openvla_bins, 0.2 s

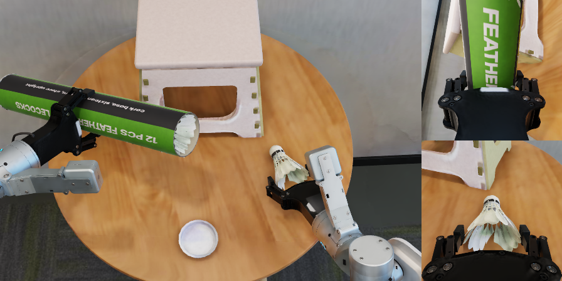R 147 68 918, -29 -46 84, 94 -29 17, 68. L -201 -43 841, 53 -49 69, 10 85 52, 67. Camera 859, -1 -50 -87

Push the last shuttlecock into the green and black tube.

127 127 131 127 128 129 173 128 128 128 128 128 128 93
